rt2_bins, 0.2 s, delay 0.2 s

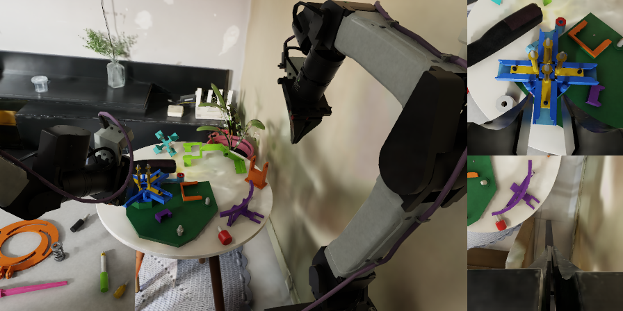R 270 -302 238, 42 0 -91, 1 -100 0, 1. L 325 37 83, 70 -61 -37, -65 -76 0, 33. Camera -269 -20 560, 80 -24 -55, -21 -97 11

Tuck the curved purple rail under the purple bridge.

0 128 128 128 128 128 128 249 120 103 132 131 130 127 156
